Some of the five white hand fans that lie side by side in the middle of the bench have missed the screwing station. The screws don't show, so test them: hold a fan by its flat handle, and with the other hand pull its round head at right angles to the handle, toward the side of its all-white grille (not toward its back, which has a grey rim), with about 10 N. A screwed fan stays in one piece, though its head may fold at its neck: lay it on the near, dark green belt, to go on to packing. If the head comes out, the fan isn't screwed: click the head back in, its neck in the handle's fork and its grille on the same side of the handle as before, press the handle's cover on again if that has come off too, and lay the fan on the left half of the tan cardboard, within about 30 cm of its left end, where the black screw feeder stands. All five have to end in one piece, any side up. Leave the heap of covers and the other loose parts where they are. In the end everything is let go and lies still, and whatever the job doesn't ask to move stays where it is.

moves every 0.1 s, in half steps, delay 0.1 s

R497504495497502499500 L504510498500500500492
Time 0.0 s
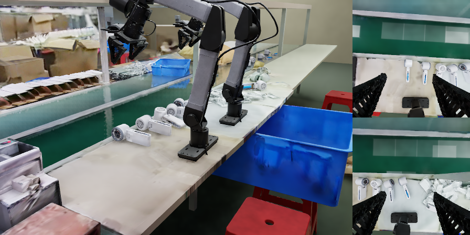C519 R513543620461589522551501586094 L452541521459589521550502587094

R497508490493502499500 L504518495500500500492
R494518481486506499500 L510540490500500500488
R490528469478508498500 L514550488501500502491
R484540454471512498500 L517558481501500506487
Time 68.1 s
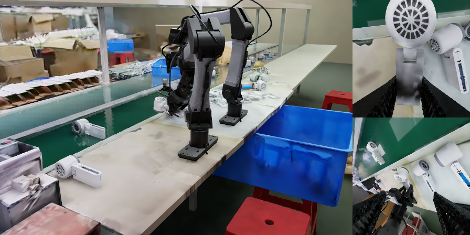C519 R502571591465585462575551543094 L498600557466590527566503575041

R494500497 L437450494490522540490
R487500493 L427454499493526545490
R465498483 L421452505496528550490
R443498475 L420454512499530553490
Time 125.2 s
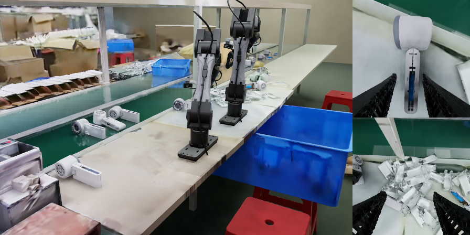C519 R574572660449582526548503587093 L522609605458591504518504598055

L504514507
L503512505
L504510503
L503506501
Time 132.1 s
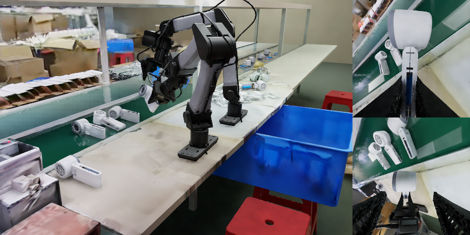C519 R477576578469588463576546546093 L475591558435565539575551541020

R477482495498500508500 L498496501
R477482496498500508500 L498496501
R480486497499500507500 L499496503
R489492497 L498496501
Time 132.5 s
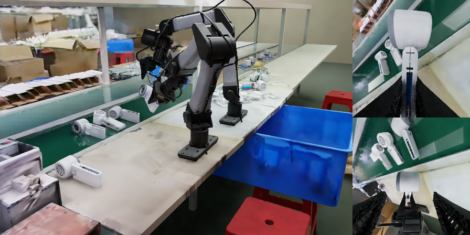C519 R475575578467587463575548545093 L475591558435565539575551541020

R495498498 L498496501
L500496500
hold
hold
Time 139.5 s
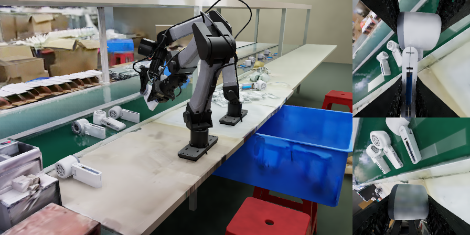C519 R471586574466587464575548545055 L474589559434564539574551543020

R452474471490496515490 L508510498
R452474471490496515490 L507510496
R456476474488498516490 L508510498
R456476474488498516490 L508510498
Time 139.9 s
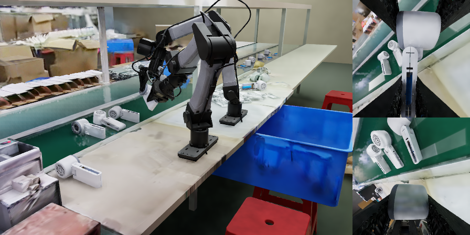C519 R470585574466587464575548546055 L473588559433563538574552544020

R456476474488498516490 L508510498
R456476474488498516490 L506510499
R460478474490498515490 L506510499
R468482479490498515490 L506510499
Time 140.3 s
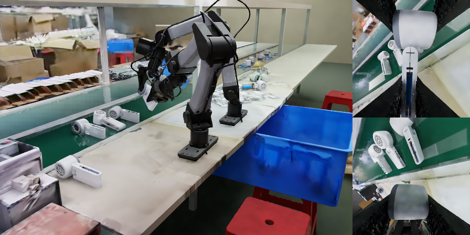C519 R468585573466587464575549546055 L473589558433563538573552544020

R470482482492496514490 L510510501
R472480481492496514490 L510508501498506496490
R472480481493496516490 L510508501498506496490
R472480483493496516490 L511508503499506498490
R471480484493496516490 L509508504499506498490
R470478482491496516490 L509508504498506496490
R467476482491496516490 L509508504498506496490
R468478483490496515490 L509508504498506496490
R468478483490496515490 L510508506500506496490
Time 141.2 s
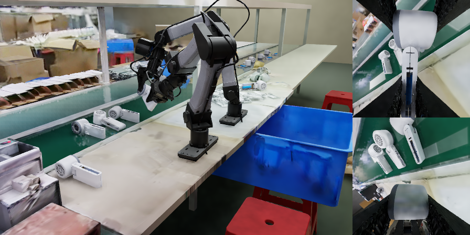C519 R468585573466586463575549545055 L472589557432563537573552544020

R471478484490496515490 L512508505500506496490
R472478486492494514490 L513508507500508496490
R474480487492496514490 L513508507500508496490
R475480488493496513490 L514508508500508496490
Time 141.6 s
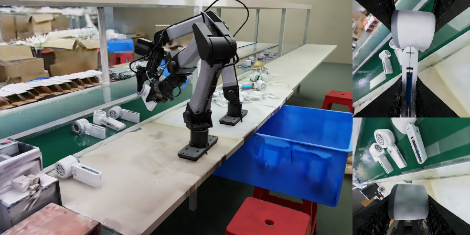C519 R467585572465585461574550545055 L472589557432563536572553545020

R481484490494498510490 L513508507500506496490
R481484490495498512490 L513508507500506496490
R482484492495498512490 L513508507500506496490
R482484492497500511490 L513508507498506496490
R482482492498500513490 L513508507498506496490
R482482492498500513490 L513508507498506496490
R482482492499502514490 L513508507498506496490
R482482492501502513490 L513508507500506496490
R482482492501502513490 L513508507500508496490
R483484494501502513490 L514508508500508496490
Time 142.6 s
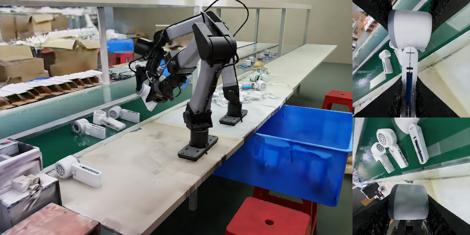C519 R466584572465585461573551545054 L472589557431563536572553545020

R483484494498502513490 L514508508500508496490
R483484494498502513490 L514508508500508496490
R483484494497500511490 L514508508500508496490
R483484494495500512490 L514508508500508496490
R483484494495500512490 L514508508500508496490
R483484494495500512490 L514508508500508496490
R483484494495500512490 L514508508500508496490
R483484494495500512490 L514508508500508496490
R483484494495500512490 L514508508500508496490
R483484494495500512490 L514508508500508496490
R483484494495500512490 L514508508500508496490
R483484494495500512490 L514508508500508496490
R483484494495500512540 L514508508500508496490
R483484494495500512540 L514508508500508496490
R485486494497500511531 L511508508498506496490
R498494508
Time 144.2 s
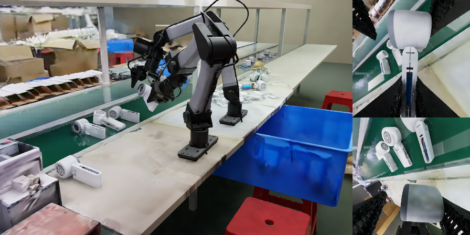C519 R464583570462583458571555544093 L473589558434564538574551543020

R498494508
R498494508
R498496508
R521510521506504494500
R542524531508506486500
R544514535508506486500
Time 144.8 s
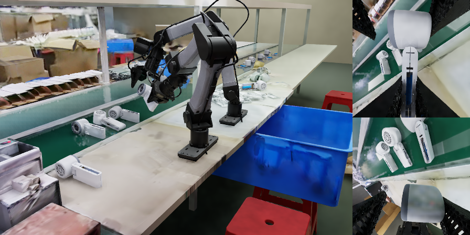C519 R465583570462583458571555544093 L474589558434564539575551543020

R542500531508504486500 L496500497
R550476537509500488500 L492498493
R562458546511500487500 L492500490
R577448556514498488500 L488500479498492501490
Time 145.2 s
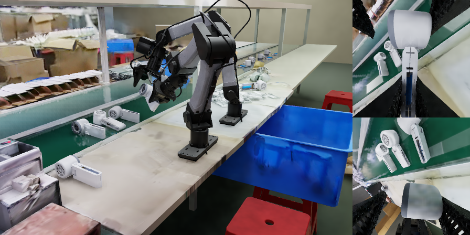C519 R467582573461583459572555543093 L475590560436565541576550541020

R589448558516496487500 L485498469499490498490
R586470544514494483500 L488498470499490498490
R598490544514492481500 L480496443503484494490
R609506545518490479500 L475492422506478490490
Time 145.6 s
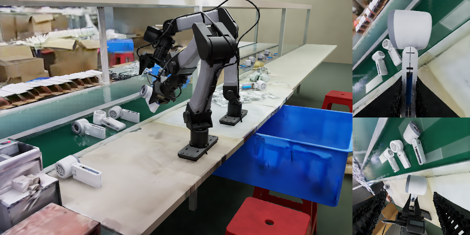C519 R472571580456582463568557545093 L475591558438567540578548540020

R599514539515492478500 L477492426504478491490
R603522534516492475500 L483498423504478486490
R602532533515492473500 L486506416501480481490
R608536539516492471500 L479506400504474477490
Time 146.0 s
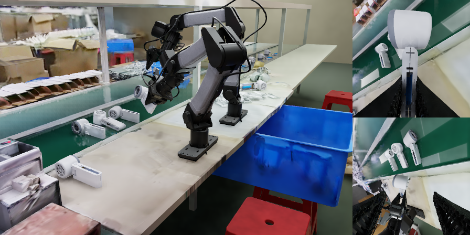C519 R479567586453582467564558551093 L471589549438570537576542549020

R594534530513494470500 L489506426503482485490
R593532529514494472500 L495508429502486483490
R599534530514494472500 L498508426503486480490
R610532538516494471500 L487504407505480479490
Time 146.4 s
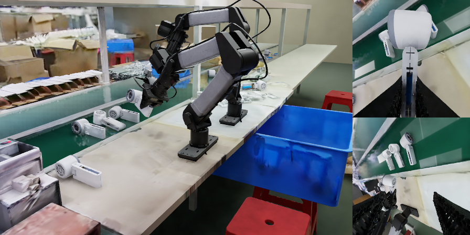C519 R485567590452582470562556555093 L467590536441574531574534558020

R596532529513496470500 L495500432503486485490
R598532524513494470500 L497494440506490485490
R600534525513492470500 L494488439507490484490
R610532531513494470500 L482482418509482484490
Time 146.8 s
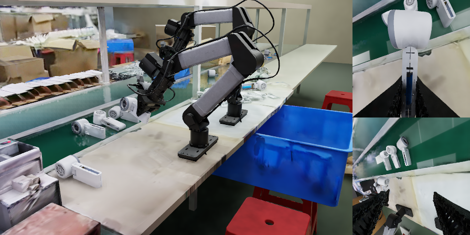C519 R492566595451583474560554559093 L466593524447581526570525566020

R596532520509494470500 L486478446508490489490
R595532514509492470500 L488480449508492489490
R595534514508492468500 L490484444508492486490
R602532519509494470500 L483484423508484482490
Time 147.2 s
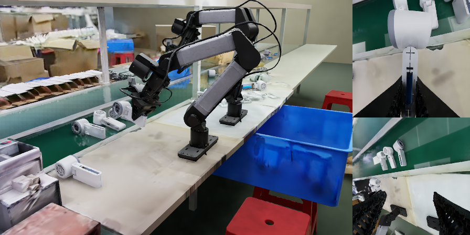C519 R498565601450584479558551564093 L462592512451584523565518574020

R592532509506494469500 L488482445507490487490
R586532503503492469500 L490484448508494489490
R584534499501492470500 L493486442508492486490
R587534505501494470500 L486486421509486484490
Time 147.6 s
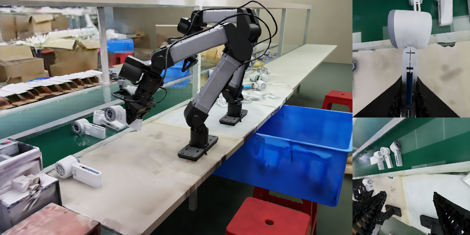C519 R504564605449585483557547568093 L459592501456587521559510580020

R580532497500496470500 L492486445507492487490
R576530493500494470500 L493486447506496490490
R575532491499494469500 L496488443507496492490
R577532494499496469500 L492490422508492489490
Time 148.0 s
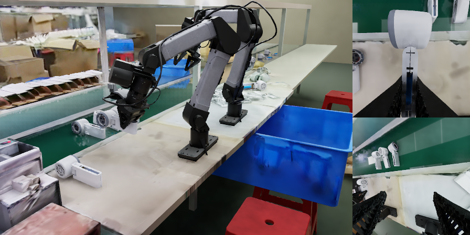C519 R507564608449585486555545571093 L456592490461590520555505584020

R570534491497498470500 L494490444505494493490
R572534490495496471500 L496492447506500494490
R575532491495496471500 L496494443505502497490
R576532493495496471500 L493496429507500496490
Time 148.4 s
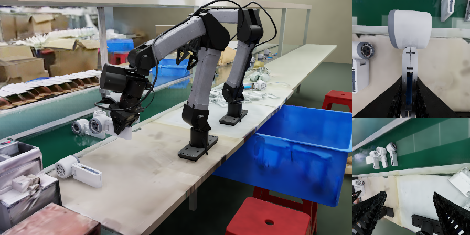C519 R510564610448585489554542573093 L453592478463591519552503586020

R578530492498496471500 L492514431
R579530491498494471500 L491526443506502499490
R572530486496496472500 L497524465
R569532485494494472500 L495528478
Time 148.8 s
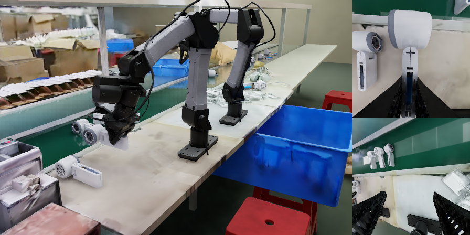C519 R514563613448585493553539575093 L452597468466592520551500586020

R567534481492494473500 L491526484501500506490
R567534481491496471500 L495532487503500505490
R564532479489496472500 L502536492
R559532474489496472500 L508536498506496499490
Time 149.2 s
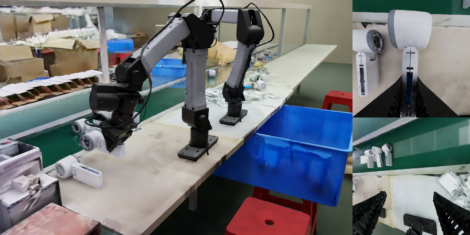C519 R517563615448585495552536578093 L450601465464591520553503585020

R559530474487498473500 L510532501507496501490
R556530474487498473500 L511528503507496501490
R556530474487500473500 L511528503506496499490
R554530473486500474500 L511526503506496499490
